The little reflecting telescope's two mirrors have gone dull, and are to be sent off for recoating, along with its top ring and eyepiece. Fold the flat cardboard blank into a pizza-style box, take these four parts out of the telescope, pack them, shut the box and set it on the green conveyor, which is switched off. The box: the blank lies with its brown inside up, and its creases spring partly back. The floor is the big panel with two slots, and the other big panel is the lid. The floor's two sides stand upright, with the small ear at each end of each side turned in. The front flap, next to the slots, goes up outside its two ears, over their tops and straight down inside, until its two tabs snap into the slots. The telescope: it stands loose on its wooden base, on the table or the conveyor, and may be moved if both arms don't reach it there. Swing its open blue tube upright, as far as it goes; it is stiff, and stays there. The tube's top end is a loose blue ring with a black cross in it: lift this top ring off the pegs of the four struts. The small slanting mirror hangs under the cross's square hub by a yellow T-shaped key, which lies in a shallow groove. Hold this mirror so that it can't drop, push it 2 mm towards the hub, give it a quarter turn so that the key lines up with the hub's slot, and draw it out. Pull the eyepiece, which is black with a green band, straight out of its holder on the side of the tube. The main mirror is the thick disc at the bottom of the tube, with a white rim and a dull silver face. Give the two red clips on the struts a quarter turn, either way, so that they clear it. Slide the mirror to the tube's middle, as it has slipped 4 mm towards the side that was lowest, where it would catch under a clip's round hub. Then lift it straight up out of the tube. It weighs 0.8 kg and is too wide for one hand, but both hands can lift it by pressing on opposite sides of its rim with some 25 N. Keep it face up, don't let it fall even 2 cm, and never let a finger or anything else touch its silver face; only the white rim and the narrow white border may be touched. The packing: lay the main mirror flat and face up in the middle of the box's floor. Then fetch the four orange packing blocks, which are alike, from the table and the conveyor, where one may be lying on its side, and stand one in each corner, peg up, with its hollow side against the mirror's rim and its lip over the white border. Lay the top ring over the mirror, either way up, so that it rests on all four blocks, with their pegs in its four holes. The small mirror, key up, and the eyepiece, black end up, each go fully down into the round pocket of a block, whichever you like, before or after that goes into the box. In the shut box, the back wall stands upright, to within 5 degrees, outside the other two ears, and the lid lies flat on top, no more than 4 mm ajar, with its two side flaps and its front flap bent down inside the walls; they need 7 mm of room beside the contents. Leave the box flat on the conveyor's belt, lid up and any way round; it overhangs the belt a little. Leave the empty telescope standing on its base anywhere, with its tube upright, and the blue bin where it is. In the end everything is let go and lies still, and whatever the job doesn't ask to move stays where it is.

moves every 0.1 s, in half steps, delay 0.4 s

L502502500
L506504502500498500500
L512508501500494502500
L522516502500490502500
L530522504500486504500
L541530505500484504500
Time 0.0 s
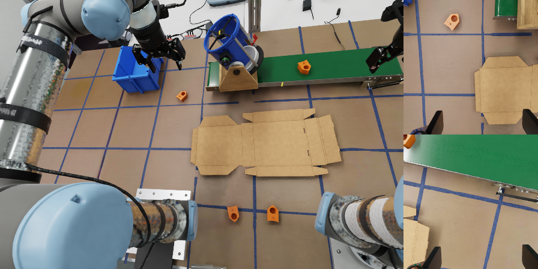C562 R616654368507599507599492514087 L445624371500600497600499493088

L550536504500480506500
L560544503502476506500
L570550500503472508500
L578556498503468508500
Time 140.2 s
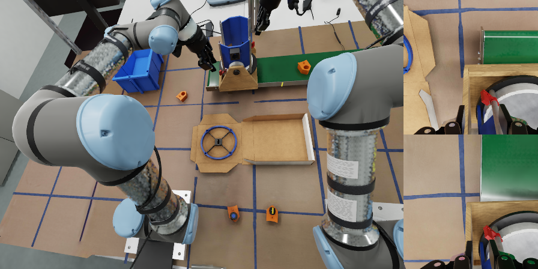C562 R525662442470595502493500400022 L479661404531595498507500600042

R472524506500498500491 L531520487500498500468
R469528509 L535526487500498500484
R465530511 L537530489
R465530511 L537532489
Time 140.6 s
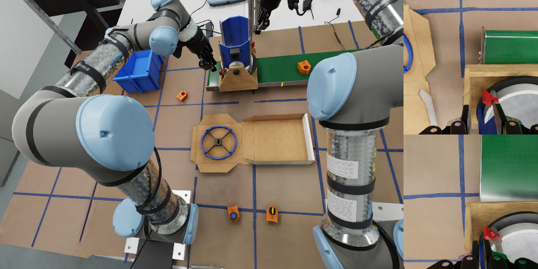C562 R525662442470595502494500400004 L479662404531595498506500600025

R473536508 L529538492
R480540506 L520542494
R486544503 L512546497
R492548501 L508546497
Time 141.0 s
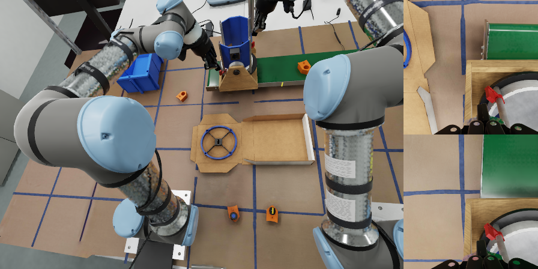C562 R521666443470595501494499400000 L483665402531595498505500600001

R505538492 L497536506
R515526485 L485526511
R526516478 L475516518
R534504475 L468508525
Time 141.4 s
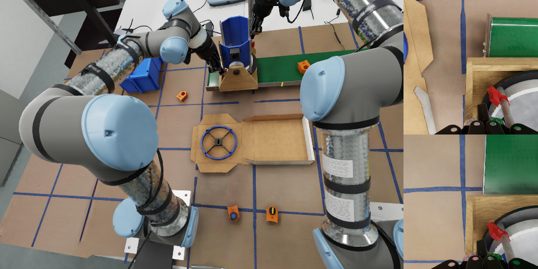C562 R519670443470595502494500400000 L486669402531595498505500600001

R530498475 L470504527
R526498476 L476502526
R520496476 L480500524
R516496477 L484500523
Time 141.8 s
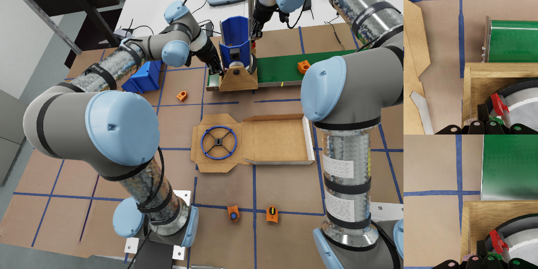C562 R520674442470595501495499400000 L484672403531595498505500600001

R512496471 L488500529
R507496465 L493500537
R505496467 L495500535
R502496470 L498500530
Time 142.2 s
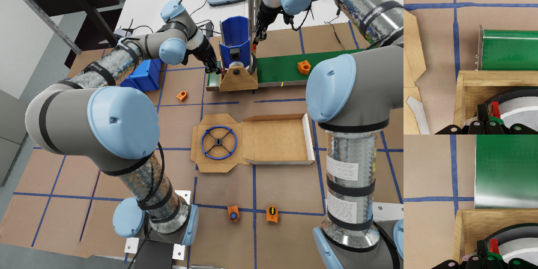C562 R523674438470595501494499400000 L481673406531595498505500600001

R500496476 L500500524
R510494477 L492498523
R518492478 L480496522
R521490482 L479494518
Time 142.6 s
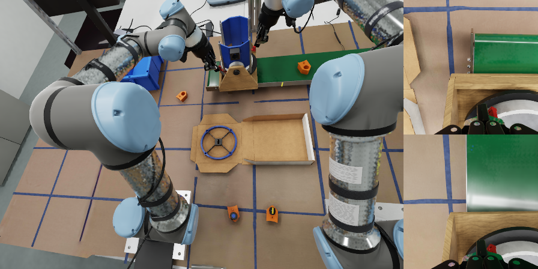C562 R524674434470595501494499400000 L480673410531595498505500600001

R516496477502504502524 L484500523500504500523
R510502471502506502524 L490506531500508500523
R503506466502510502524 L497510536500510500524
R501510462500512500524 L501514538500512500524
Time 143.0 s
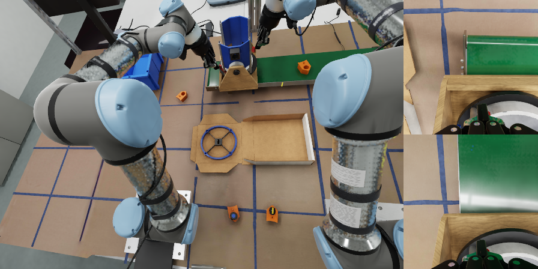C562 R525674432470595501494499400000 L479672413531595498505500600001

R499510462500512500511 L501514538500512500515
R498508470500510500500 L502512530500510500500
R498508472500508500500 L502510528500508500500
R498506474500508500500 L502510526500508500500
